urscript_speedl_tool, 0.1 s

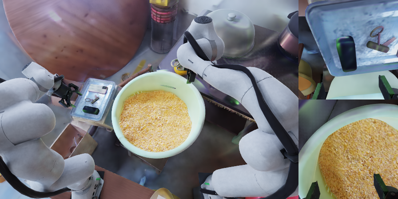R 198 735 597, -1 100 0, 7 0 -100, 88. L -477 935 564, 44 90 -6, 25 -5 97, 87. Camera 1528, -1 85 52, 100 1 0

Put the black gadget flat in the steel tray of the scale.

speedl(in_tool([0.000, 0.000, 0.000, 0.00, 0.00, 0.00]), a=5) # right
rq_move(1) # right
speedl(in_tool([-0.011, 0.004, -0.020, 0.00, 0.00, 0.00]), a=5) # left
rq_move(1) # left
